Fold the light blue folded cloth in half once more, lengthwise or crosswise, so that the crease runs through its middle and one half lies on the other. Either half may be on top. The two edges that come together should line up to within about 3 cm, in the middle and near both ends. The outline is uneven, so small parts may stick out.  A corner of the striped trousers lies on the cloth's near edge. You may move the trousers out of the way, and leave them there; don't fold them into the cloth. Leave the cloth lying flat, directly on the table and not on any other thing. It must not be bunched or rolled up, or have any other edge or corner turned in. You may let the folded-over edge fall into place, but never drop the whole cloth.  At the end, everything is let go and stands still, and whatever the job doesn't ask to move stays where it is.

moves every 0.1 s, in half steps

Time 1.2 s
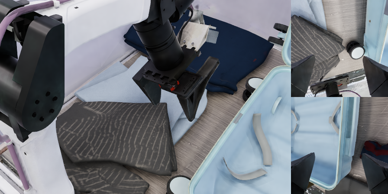C546 R617637292506560579573552455088 L513644377537593501569473433088

L491508511501514504494
L481518521501528510495
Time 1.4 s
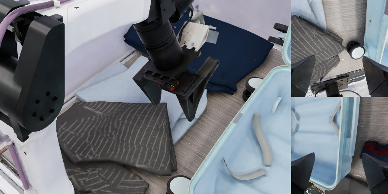C546 R617637292506560579573552455088 L513645377537593500568473431085

L473526531502542514490
L467522539503548516494
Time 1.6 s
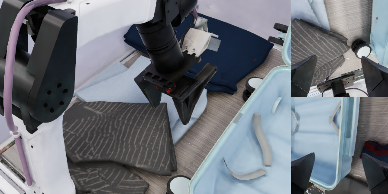C546 R617637292506560579573552455088 L512649379533594495563475426080

L464514541506554513490
L464508541506556513494
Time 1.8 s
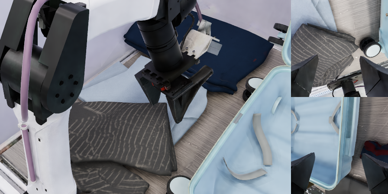C546 R617637292506560579573552455088 L510651382529595493555477419074

L462510538506558513490
L460512537505558515494
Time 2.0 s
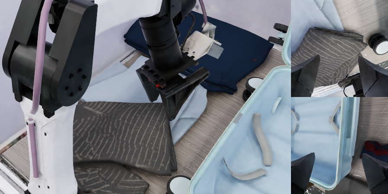C546 R617637292506560579573552455088 L508653385525596491545480413069

L459514535503558516490
L460514537503558516494
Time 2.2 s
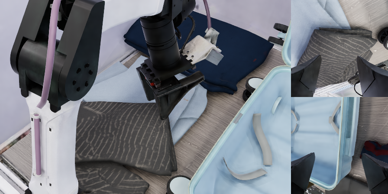C546 R617637292506560579573552455088 L506655388521597489534482408063

L459514538503556516490
L457514536501556517494
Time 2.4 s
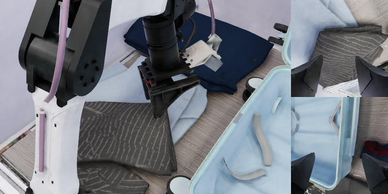C546 R617637292506560579573552455088 L504657390515598487523483404058

L459510535501554517490
L462508532502548514494
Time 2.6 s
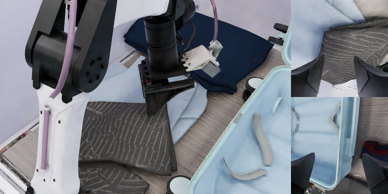C546 R617637292506560579573552455088 L501659393510598486513485402052

L465504527500542513500
L473496518499530508500
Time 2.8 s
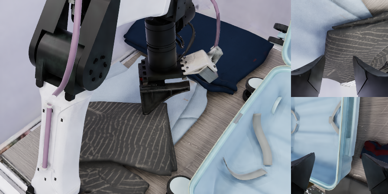C546 R617637292506560579573552455088 L500661395506599486504486401050

L477494517499526508494
L479494515498524507494
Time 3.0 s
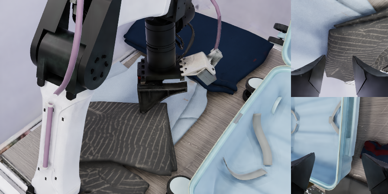C546 R617637292506560579573552455088 L499661396504599486499486401047

L479496515498524507500
L479498515497522508500
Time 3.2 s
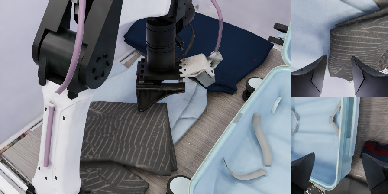C546 R617637292506560579573552455088 L498662397502599486495486401045

L478498514497522508500
L481496511498520507500
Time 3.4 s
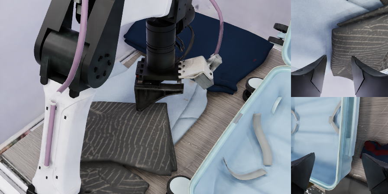C546 R617637292506560579573552455088 L497663398500599486491486401045

L482492507497514505500
L485490505498510504500
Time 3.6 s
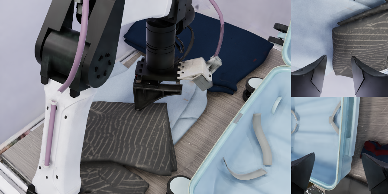C546 R617637292506560579573552455088 L497663399499599487488487402045

L488490502497506503500
L490490501497504503500
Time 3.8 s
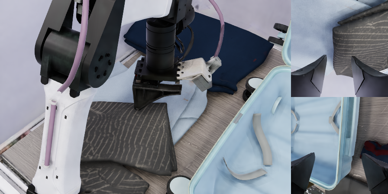C546 R617637292506560579573552455088 L496663399499599487487487402045

L489490499
L492492499
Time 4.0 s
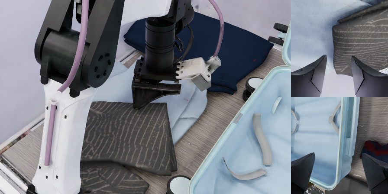C546 R617637292506560579573552455088 L496662399498599487486487402045

L493494498
L496496498
